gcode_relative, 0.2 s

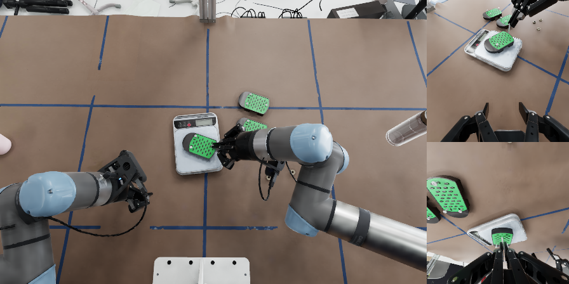R 423 -38 93, 23 61 -76, -94 35 0, 6. L 319 175 55, 21 -31 -93, -82 -57 0, 71. Camera 192 -21 786, 33 -1 -94, 0 -100 1

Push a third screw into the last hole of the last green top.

T1 G91 G1 X-0.4 Y0.1 Z-2.4 A0.0 B0.0 C0.0 S0.0
